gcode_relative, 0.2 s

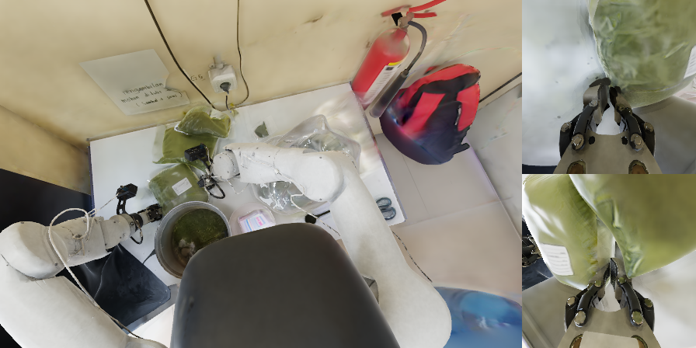R 449 134 18, 7 56 -83, 36 -79 -50, 0. L 392 304 17, 32 -42 -85, -3 -90 44, 0. Camera 175 -18 951, 27 -7 -96, -25 -97 0

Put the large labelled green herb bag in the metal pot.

T1 G91 G1 X1.6 Y11.1 Z13.3 A0.1 B0.3 C-0.1 S0.0
T2 G91 G1 X1.9 Y11.4 Z12.2 A0.0 B0.0 C-0.2 S0.0
